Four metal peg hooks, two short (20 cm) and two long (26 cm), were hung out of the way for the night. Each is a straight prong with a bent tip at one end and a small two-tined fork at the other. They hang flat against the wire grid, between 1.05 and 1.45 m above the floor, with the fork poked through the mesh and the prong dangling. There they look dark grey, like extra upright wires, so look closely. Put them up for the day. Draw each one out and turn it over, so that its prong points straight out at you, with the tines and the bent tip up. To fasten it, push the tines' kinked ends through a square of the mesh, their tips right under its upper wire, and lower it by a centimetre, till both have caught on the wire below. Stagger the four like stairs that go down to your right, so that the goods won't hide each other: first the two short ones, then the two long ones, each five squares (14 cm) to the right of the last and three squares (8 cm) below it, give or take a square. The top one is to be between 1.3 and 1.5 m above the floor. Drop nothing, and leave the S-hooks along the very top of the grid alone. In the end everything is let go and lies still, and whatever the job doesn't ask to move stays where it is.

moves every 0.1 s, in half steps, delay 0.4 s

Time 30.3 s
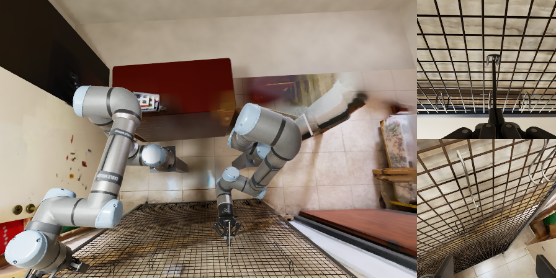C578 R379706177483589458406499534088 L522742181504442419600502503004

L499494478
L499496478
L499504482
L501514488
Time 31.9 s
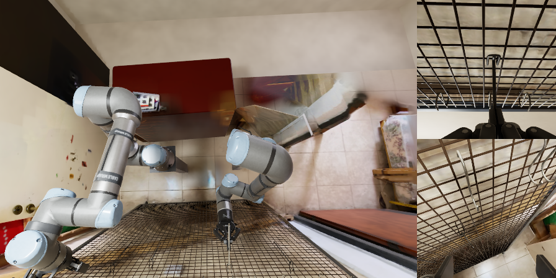C578 R379706177483589458406499534088 L523746176504430429600502503004

L500518500482500499497
L500516500484500499497
L500514500486500499497
L500514500488500499497
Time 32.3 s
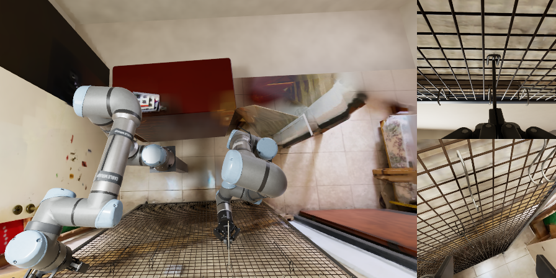C578 R379706177483589458406499534088 L523749177504423436600502503004

L500512500490500499497
L500512500490500499497
L500510500492500499497
L500510500490500499497
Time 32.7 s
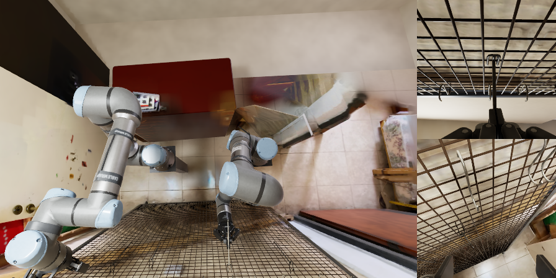C578 R379706177483589458406499534088 L523750177503419441600502503004

L500510500490500499497
L500510500490500499497
L500510500490500501497
L500510498492500501497
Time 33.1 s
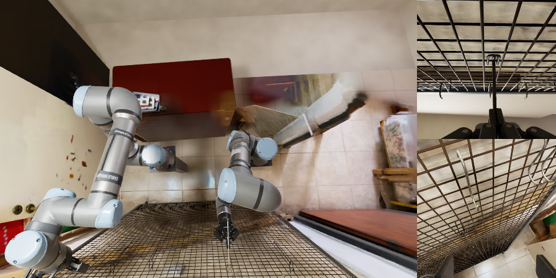C578 R379706177483589458406499534088 L523751177503417445600502503004

L500510498492500501497
L500510498492500499496
L500508500492500499497
L500508500494500500497
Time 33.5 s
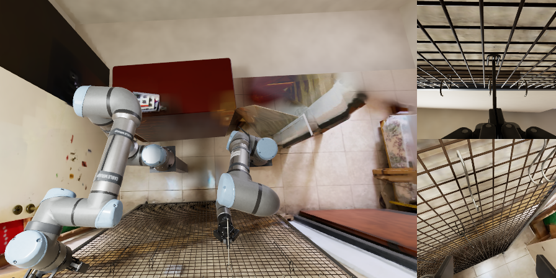C578 R379706177483589458406499534088 L523752177503414448600502503004

L500506500
L500504500
hold
hold
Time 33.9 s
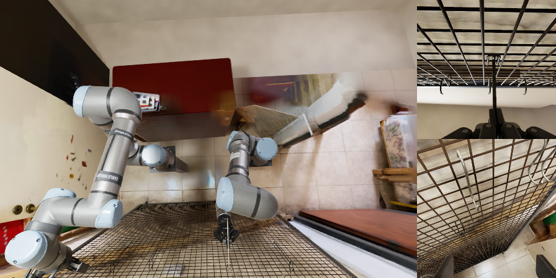C578 R379706177483589458406499534088 L523753176503413451600502503004

hold
hold
hold
hold
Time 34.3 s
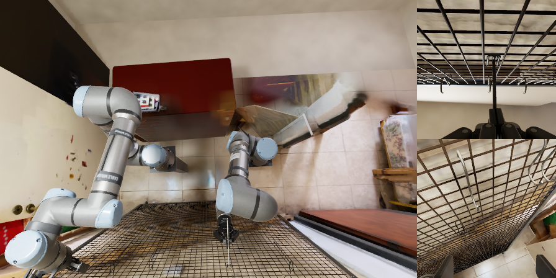C578 R379706177483589458406499534088 L522753176503412453600502503004

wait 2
L500502500500500500523
L500502500500500500523
L500512506500500500523
L499520512500500500523
L499530518500500500510
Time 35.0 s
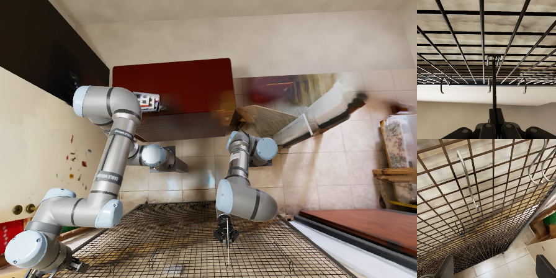C578 R379706177483589458406499534088 L522754176503412453600502503004

L499536522
L498540524
L498542526500498498500
L496542526
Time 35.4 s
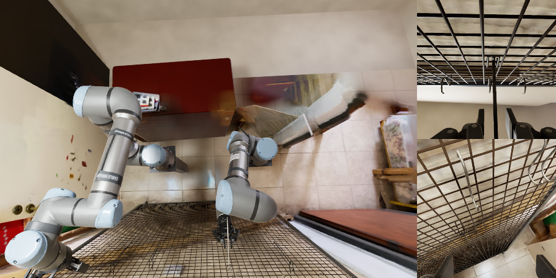C578 R379706177483589458406499534088 L522755177503412453600502502027

L496544526
L496540524
L491538521503492492500
L485538519503486486500
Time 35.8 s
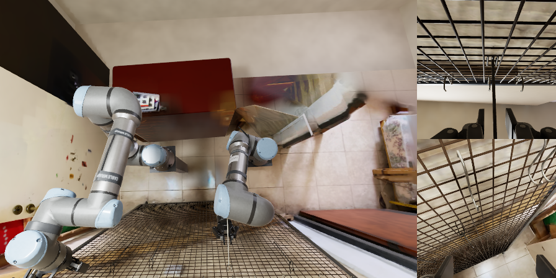C578 R379706177483589458406499534088 L522760179503412452600502503027

L481536519505480482500
L473534516506474476500
L469530514506470472500
L465528512506468468500
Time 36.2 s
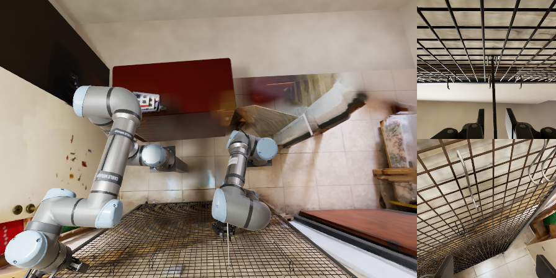C578 R379706177483589458406499534088 L522765182503412452600501504027

L461526510506464466500
L459524507506462464500
L458524505506462464500
L458522503506462462500
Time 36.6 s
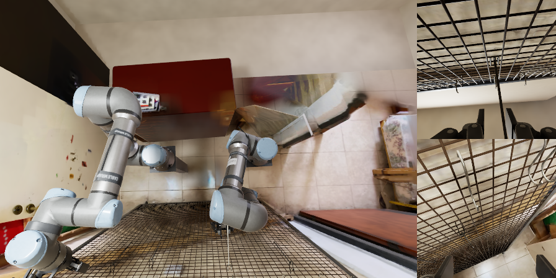C578 R379706177483589458406499534088 L519769183500413451599492514027

L456520503508460462500
L456520501506460462500
L456518501506460462500
L456514501506460462500
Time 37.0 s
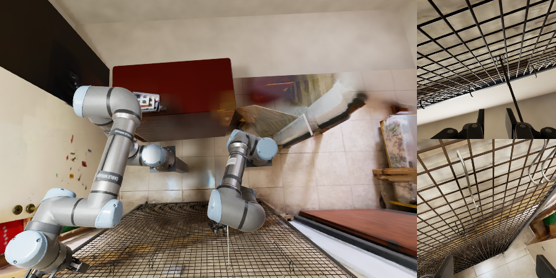C578 R379706177483589458406499534088 L514772184495415448593478528027

L454512501504462462500
L454510499504462462500
L454510499504462462500
L454510499504460462500
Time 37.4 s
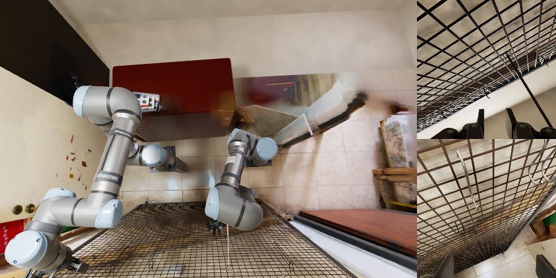C578 R379706177483589458406499534088 L509775184491418444583462542027

L452510499504460462500
L452510497502460462500
L452510497502460462500
L452510497502462462500
